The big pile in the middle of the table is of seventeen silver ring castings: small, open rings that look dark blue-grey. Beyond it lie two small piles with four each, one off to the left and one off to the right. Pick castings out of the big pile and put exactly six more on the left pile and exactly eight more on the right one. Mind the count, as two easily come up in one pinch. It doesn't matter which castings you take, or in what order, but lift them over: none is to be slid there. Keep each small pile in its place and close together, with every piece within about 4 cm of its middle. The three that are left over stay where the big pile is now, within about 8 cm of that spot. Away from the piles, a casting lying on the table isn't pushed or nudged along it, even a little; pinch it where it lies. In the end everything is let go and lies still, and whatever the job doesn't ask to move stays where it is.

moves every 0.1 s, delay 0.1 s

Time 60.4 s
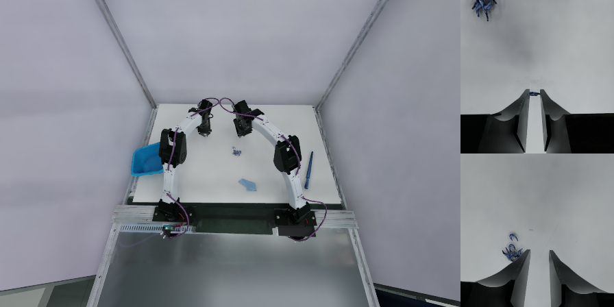C561 R511722400483591538593503536027 L458729416494591541600503509018

R478522463483508492500 L466478536514505499490
R492513473488508493500 L482480528512506498490
R506505482492507494500 L496482520510505498490
R509498491496506496500 L503482517509505498490
R509498497498505497500 L505483514508504498490
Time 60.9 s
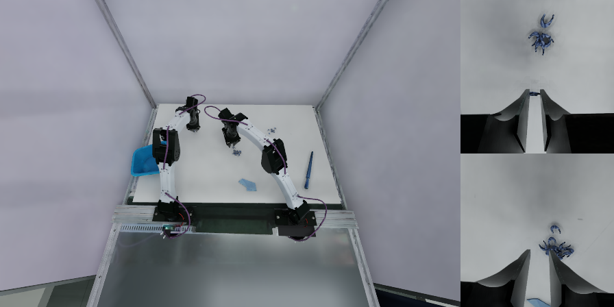C561 R502728391488596525595504532027 L447728423495589546600502508018

R509499498499504497500 L505483513508503499490
R509499499499503496500 L505483513508502499490
R509499499499503496500 L505483513508502499490
R508499499499502497500 L503484512507501499490
R505500500 L502485509506501499490
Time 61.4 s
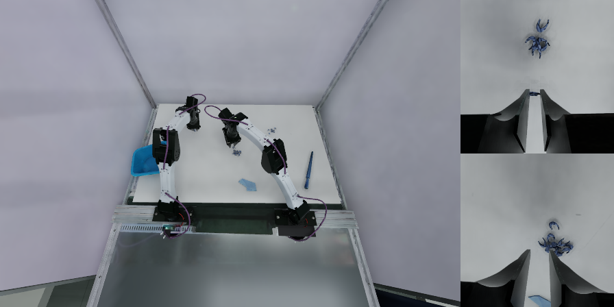C561 R503727390490596525596503529027 L447727424496587548600502506018

R504502499 L502486506504501499490
R503501500 L501487504503500499490
R502501501 L501488503
R501501501 L500488503
L500489502
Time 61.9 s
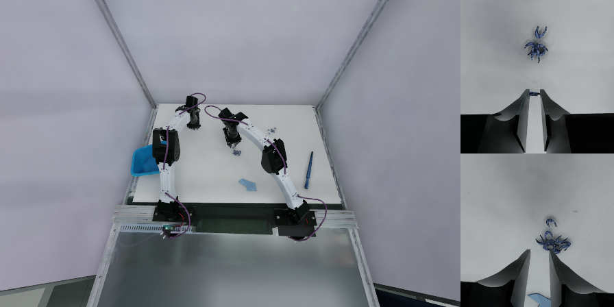C561 R504727390491597525596501529027 L448726426496586551600501506018

L500492500
L500495499
L500498498
L500502498
L500504497
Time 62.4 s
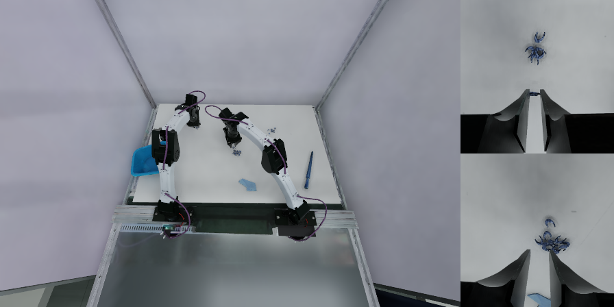C561 R504727390491597525596501529027 L448723427497585553600501506018

L500503497
L499503498
L500503499
L500502499
L500502499
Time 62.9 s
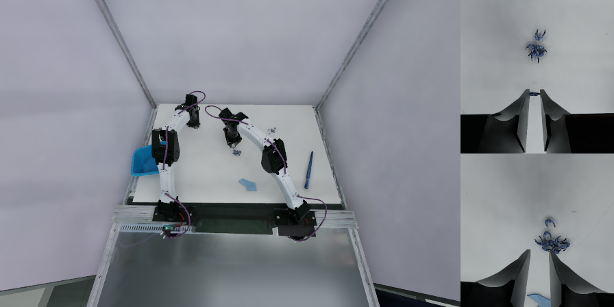C561 R504728390491597524596501529027 L448723426496585552600501506018

L500502500
L500502500
R500505503 L497504507
R501510505499501499500 L494506514
R502517505 L490510522
R502522505497501498500 L487521527
R503520501497501498500 L484537522495500501490
R502518500497500498500 L484545516493501502490
R501513498 L488543509493502502490
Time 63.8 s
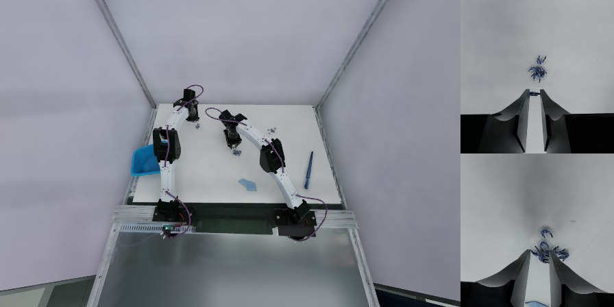C561 R505735391494598521596500527027 L445722436497583556600499507018

R501509499499500499500 L493536506495502502490
R500508499 L495529503496502501490
R501509499499500499500 L496527502497502501490
R501510498 L496526502497502501490
R502511498 L496527503497501501490
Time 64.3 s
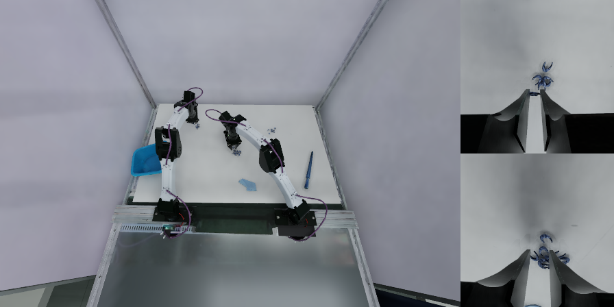C561 R505736391495598520596499527027 L445726437497584554600499507018

R502510498498500498500 L495527502497501502490
R502509497 L495526502498501502490
R502510497 L495523503
R501506498 L495522503
R501504498 L496523501497501501490
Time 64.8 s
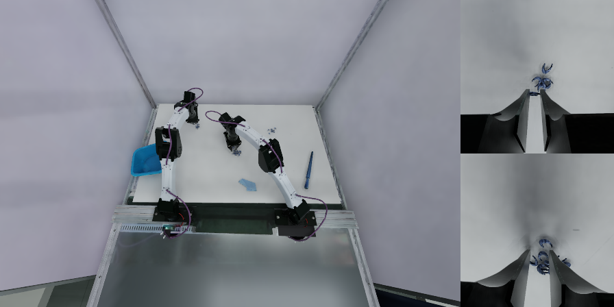C561 R505739391496598519596499528027 L445727438497584554600499506018

R501504498 L496522500497501501490
R501504498 L496519498497501501490
R501504498 L497509499
R501504498
R501504498
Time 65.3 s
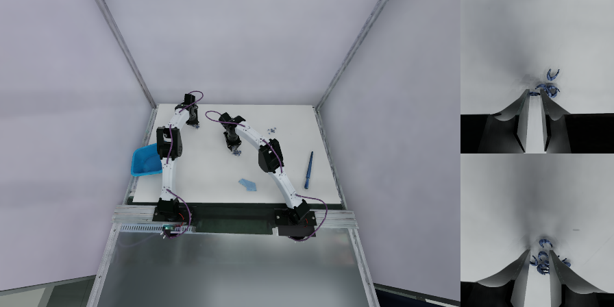C561 R505739391496598519596499528027 L443733438497585552600501505018

R501504498 L501499498
R501504498 L501499498
R501504498 L501499498
R501504498 L501497499
R501504498 L501496499
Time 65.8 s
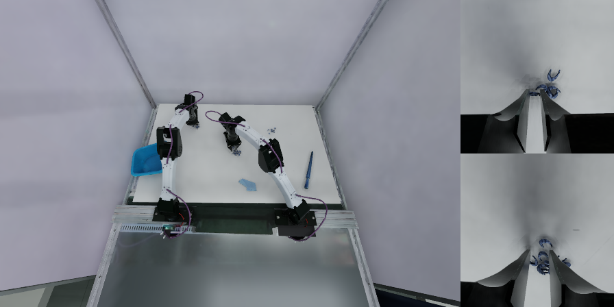C561 R505739391496598519596499528027 L443734438497586552600501505018

R501504498 L501496499
R501504498 L501496500
R501504498 L501496500
R501504498 L501496500
R501504498 L501496500
R501504498 L501496500
R501504498 L501496500
R501504498 L501496500
R501504498 L501496500
R501504498 L501496500
R501504498 L500496500
R501504498 L500497500
R501504498 L500496500
R501504498 L501497500
R501504498499500499474 L500497500
R501504498499500499474 L500497500
R500504498499500500483 L500497501
R499504497498500500491 L500498501
R499504497498500500491
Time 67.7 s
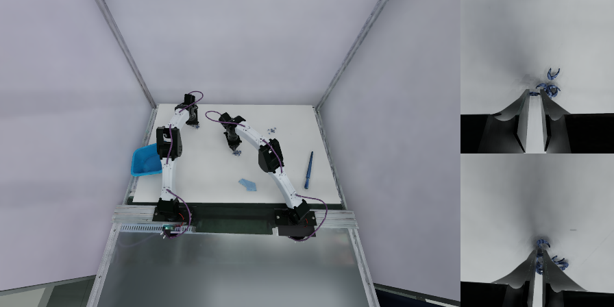C561 R506739391497598520596497527010 L443733438497585552600501505018

R499504497498500500491
R499503497
R499503497
R499503497
R499503497
R499503497
R499503497
R499503497
R499503497
R499503497 L500500500500500500514
R499503497 L500500500500500500509
R499503497 L500500500500500500508
R499503497
R499503497
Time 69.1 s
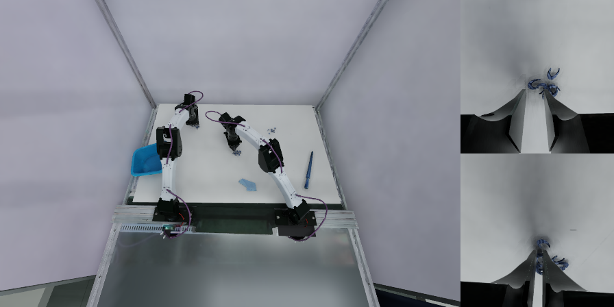C561 R506739391497598520596497527010 L443733438497585552600501505027

R499504497
R498498498499500501491 L500495501501500500500
R498493499500500502491 L501490502502500500500
R497483500502500503491 L501480503504500499500
R496474502504500505491 L501470505506500499500
R495463503505500506491 L500460506508500499500
R494452504507500507491 L501454506510500499500
R509443510509500507491 L514463497508500499500
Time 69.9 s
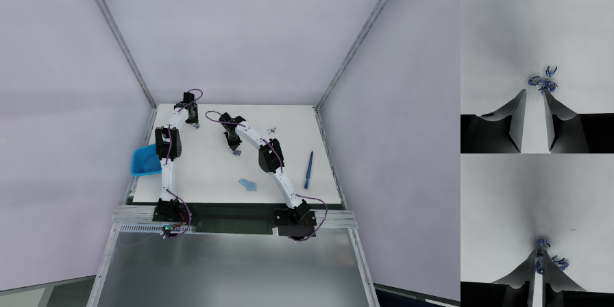C561 R506739391497598520596498527010 L443726438497583556600500505027

R523435515511500508491 L527475486505500500500
R548435523513500507491 L545490472
R566442533515499507491 L561501464
R576456540517499507491 L568506461498508502500
R577467541517497506491 L566504462497516504500
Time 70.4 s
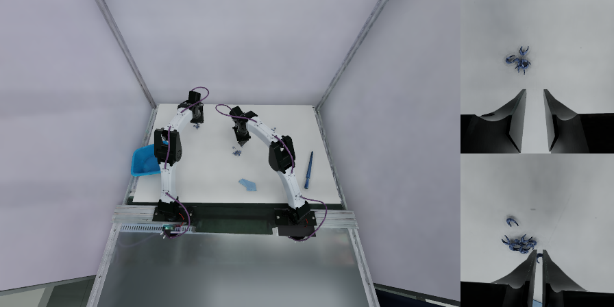C561 R525727395495596526597499523010 L460719427501582557600499499027

R573475541517495506491 L560502464495526507500
R568476541518493505491 L556503462492533509500
R567477542518493505491 L557507457488541511500
R568478542518493505491 L561508454486547512500
R561479540516493504491 L564511455486550512500
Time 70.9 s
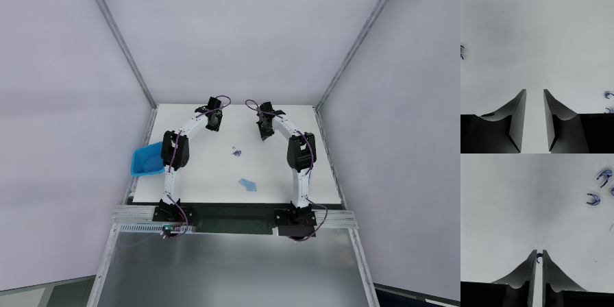C561 R557730406493594535598499521010 L484716412515587548592505462027

R555482536514493503491 L564524453484550513500
R535480528511492502491 L554540452481547515500
R519483522509492502491 L545545453480544515500
R504484517507493502491 L527539463484532513500
R498484516507494502491 L514531472488522510500
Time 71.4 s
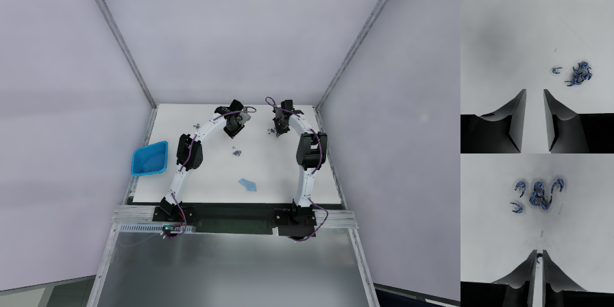C561 R575730411491591540597499522010 L508719399526593525558506419027

R495483516507495502491 L502523481491512507500
R495482516507496502491 L499518490494507504500
R495482516507496502491 L499518495495504503500
R495482516507497502491 L499519495495503503500
R496484514506497501491 L499519496495502503500
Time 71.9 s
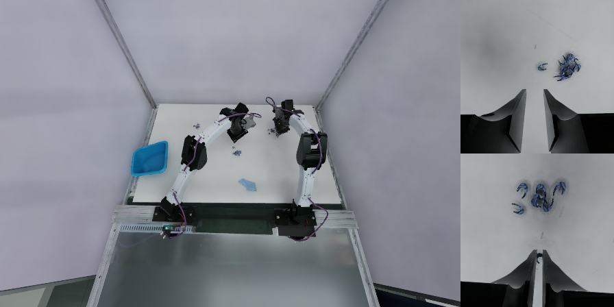C561 R574729413489590542597500525010 L508720395524595520550505414027

R497489509504498501491 L500519496495502503500
R499495504 L500518497496501502500
L499514497497501502500
L499506497
L499501498
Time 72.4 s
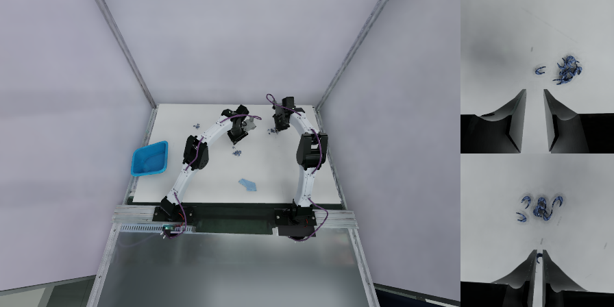C561 R573726416487588545596500527010 L508725394522596516549503413027

L499501498
L499501498
hold
hold
L501498500
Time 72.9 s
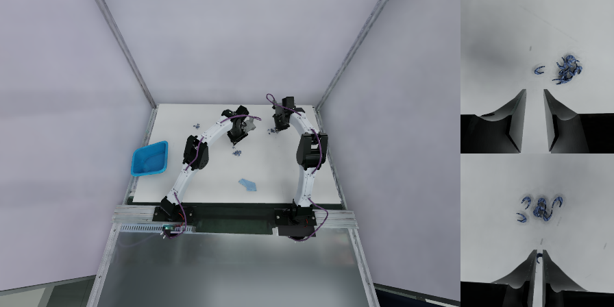C561 R573726416487588545596500527010 L508726394521597515549503413027

L501497501
L502496502
L502496502
L502495502
L502495502
L502496502
L501496502
L501496501
L502496501
L501496501
L501496501
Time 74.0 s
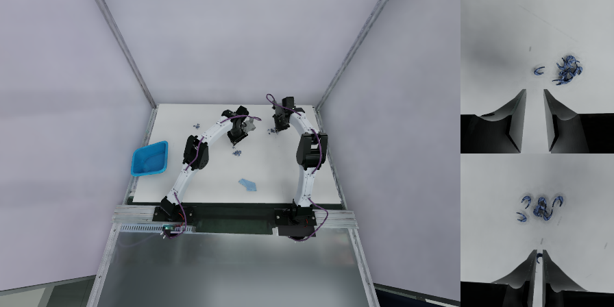C561 R573726416487589544596500527010 L508726394521596515549503413027

L500496501
L500496501
R500502504 L503501501
R499504507 L505506501499500500500
R499509511 L505514501498501501500
R499513512 L504520500497501502500
R499516512 L500531497495500504500
R499517511 L496540493492500506500
R499515509 L496541493492500506500
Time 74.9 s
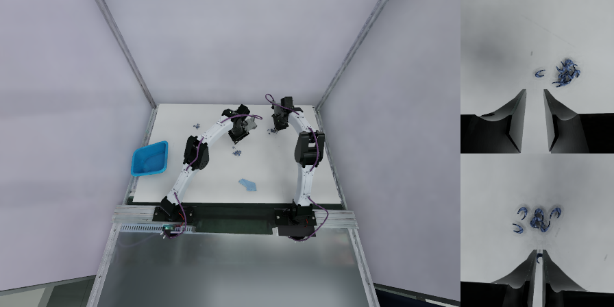C561 R573731420487589543596500527010 L510725395523596517548504412027

R499513507 L495539493492500506500
R499510508503500500491 L496534494493500505500
R499507509504500500491 L496531494494500505500
R499507507504500500491 L496528494494500504500
R499508505 L496527494495500504500
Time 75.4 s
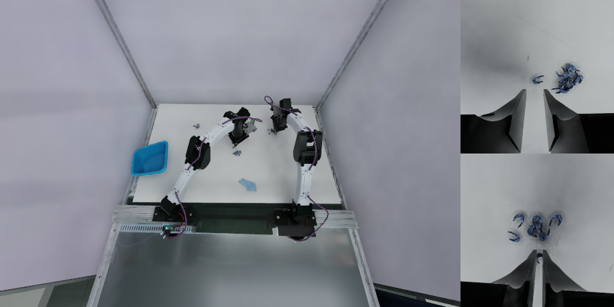C561 R573735421487589543596500527010 L510730394521597514548502412027

R499509502 L496527494495500504500
R500509500 L496528494494500504500
R500510498 L496528494494500504500
R500510497 L495528494494500504500
R500510497 L495527494494500504500
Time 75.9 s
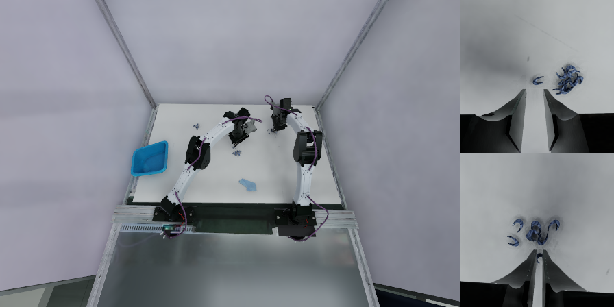C561 R573735422487588545596500527010 L510730394521597514548502412027

R500509497 L496526494494500504500
R500505499 L496526494494500504500
R500502500 L496524494495500504500
L497515495496500503500
L498502498
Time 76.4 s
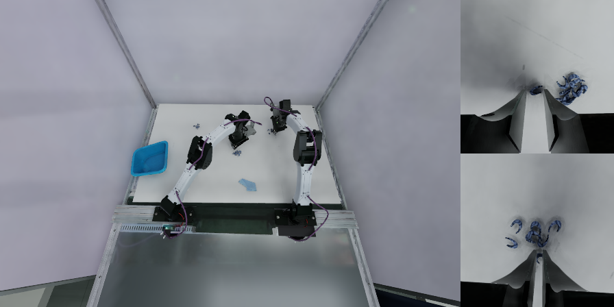C561 R573737422487588545596500527010 L509736393518598510548500412027

L498501498
L499501498
L498501498
L499501498
L499501498
